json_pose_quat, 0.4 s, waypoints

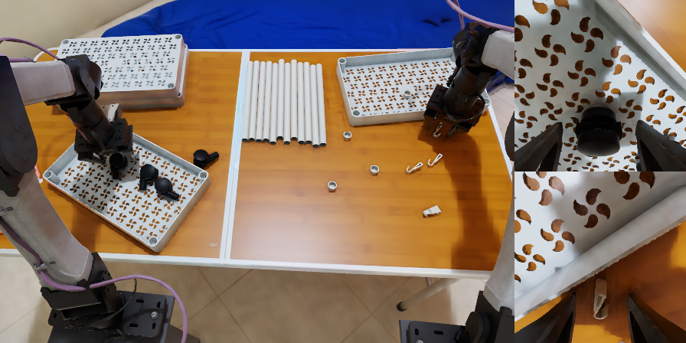R 459 -327 16, 0 1 -100, -42 -91 0, 42. L 318 393 33, 0 0 -100, 27 -96 0, 60. Camera -73 2 704, 49 9 -87, 10 -99 -5
{"right": {"position": [0.459, -0.327, 0.016], "rotation": [0.002, -0.976, 0.217, 0.001], "gripper": 0.042}, "left": {"position": [0.318, 0.393, 0.033], "rotation": [0.001, 0.991, 0.134, -0.002], "gripper": 0.060}}

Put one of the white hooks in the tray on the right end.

{"right": {"gripper": 0.043}, "left": {"position": [0.319, 0.390, 0.084], "rotation": [-0.002, 0.992, 0.123, 0.004]}}
